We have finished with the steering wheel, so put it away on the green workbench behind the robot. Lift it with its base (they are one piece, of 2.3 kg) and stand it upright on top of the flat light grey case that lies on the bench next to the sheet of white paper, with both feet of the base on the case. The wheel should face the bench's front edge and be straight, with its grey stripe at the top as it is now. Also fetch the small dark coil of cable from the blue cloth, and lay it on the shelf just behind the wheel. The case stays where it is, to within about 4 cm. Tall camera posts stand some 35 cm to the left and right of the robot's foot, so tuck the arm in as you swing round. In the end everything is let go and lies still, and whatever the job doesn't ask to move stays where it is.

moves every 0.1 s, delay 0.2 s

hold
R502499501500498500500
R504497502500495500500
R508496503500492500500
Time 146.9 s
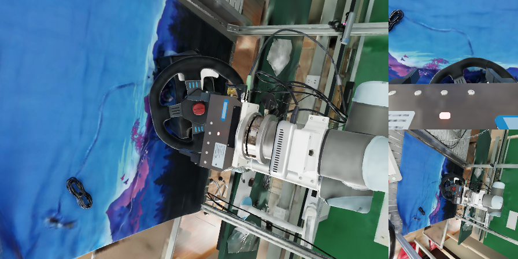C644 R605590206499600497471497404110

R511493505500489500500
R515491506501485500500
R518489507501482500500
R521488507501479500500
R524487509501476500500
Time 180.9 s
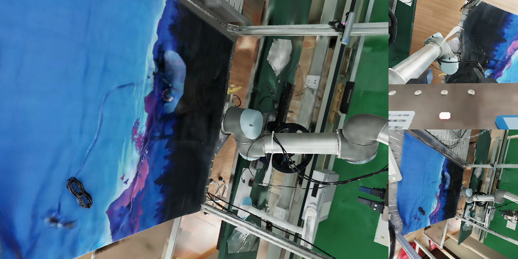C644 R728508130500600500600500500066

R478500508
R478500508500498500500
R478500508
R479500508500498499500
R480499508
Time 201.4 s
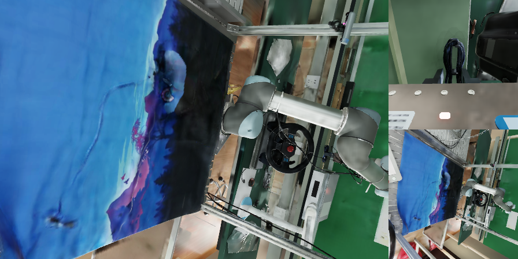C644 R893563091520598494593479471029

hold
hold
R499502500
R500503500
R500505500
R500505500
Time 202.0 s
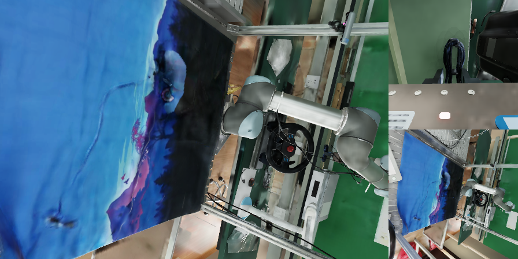C644 R894564091520598494594479471029

R500504500
R499504500
R499503500
R499502500
R499502500
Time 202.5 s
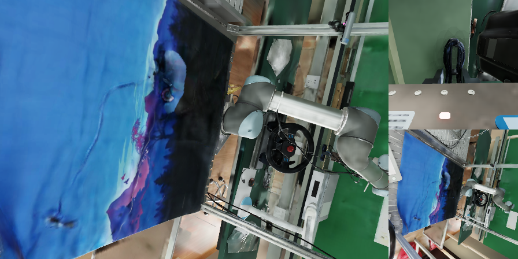C644 R894566091520598494594480471029

R500501500
R500501500
R500502500
R500502500
R499502500
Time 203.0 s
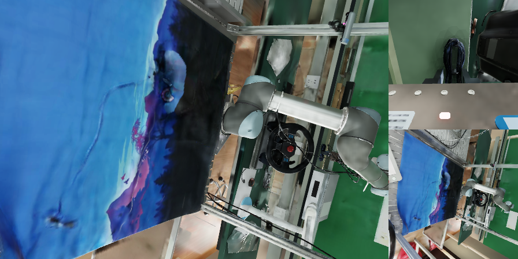C644 R894567091520598494594480471029

R499502500
R499501500
R499501499
R499501499
hold
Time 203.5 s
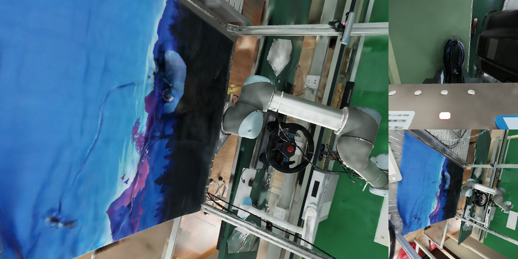C644 R894569091520598494594479471029

hold
hold
hold
R499500500500499501524
R499500500500499501524
R499500500500499501522
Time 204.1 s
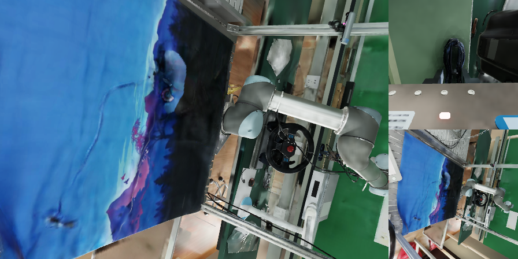C644 R894569091520598494593479471029

R500500500500500500506
R500500500
hold
hold
hold
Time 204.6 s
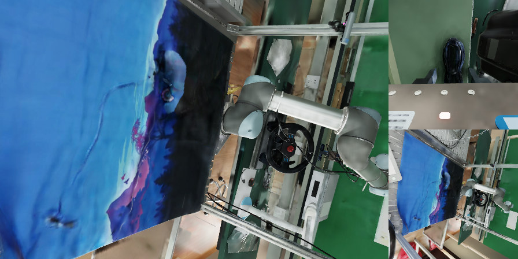C644 R895569091520598494594479472052

hold
R499498500
hold
hold
hold
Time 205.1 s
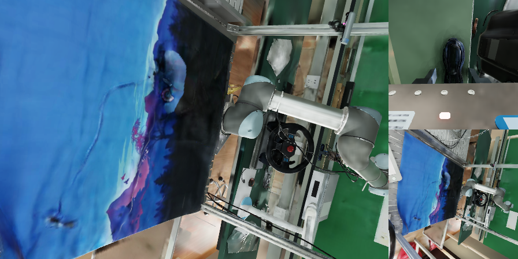C644 R895569091520598494593479472052

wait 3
R500498500
R500495500
R500488500
R500482500
R496470501
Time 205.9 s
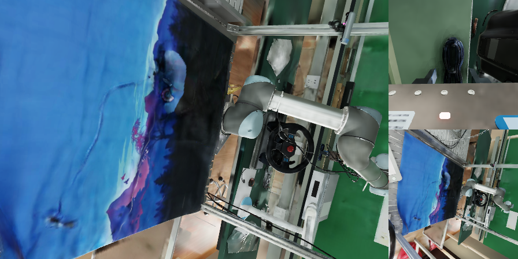C644 R894568091521598494593479472052

R492459502
R483452504
R476449506
R479461505
R485474504
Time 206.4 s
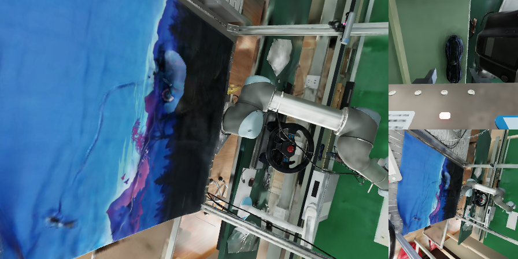C644 R892558092521598494593478472052

R491484503
R495491501
R498496500
hold
R501502499
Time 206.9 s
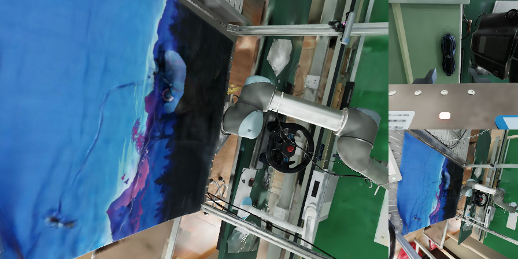C644 R888550093520598494593479472052

R502503499
R502503499
R502503500
R501503500
R501502500
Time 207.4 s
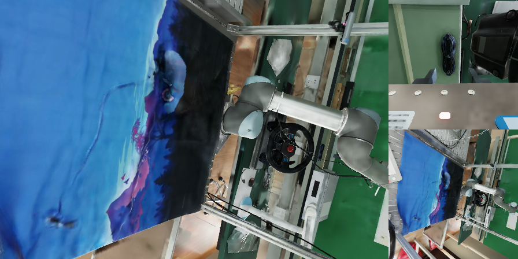C644 R888549093521598494593478472052

hold
hold
hold
hold
hold
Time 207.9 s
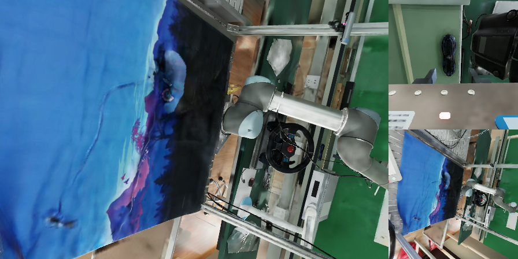C644 R888550093521598494593478472052

hold
hold
hold
hold
hold
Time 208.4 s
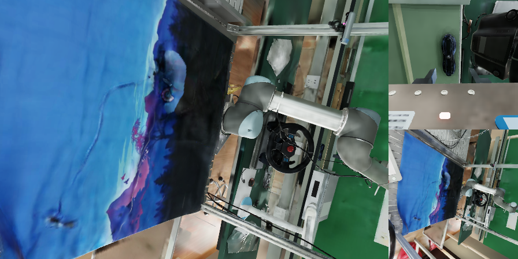C644 R888550093520598494593479472052

hold
hold
hold
hold
hold
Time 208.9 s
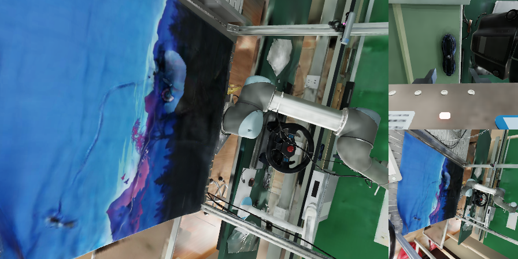C644 R888550093520598494593479472052

done
